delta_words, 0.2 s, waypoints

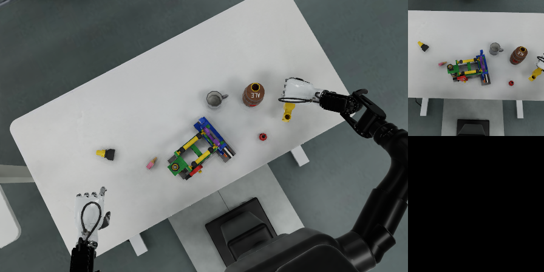R 321 1325 289, -4 98 -17, -97 1 25, 24, tips -67 134 179, -67 174 195, -65 125 143, -84 131 131, -103 137 120. L -291 1140 -76, 31 93 21, -14 -18 97, 63, tips 37 100 195, 39 192 208, 45 124 155, 66 127 146, 87 134 139. Camera 1395, 0 99 11, 100 0 0

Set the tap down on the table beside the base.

R left 37 up 33 near 14 tipnear 9 cw 3 tipleft 6 close 24 L right 1 tipaway 0 close 20t500506500i502490502
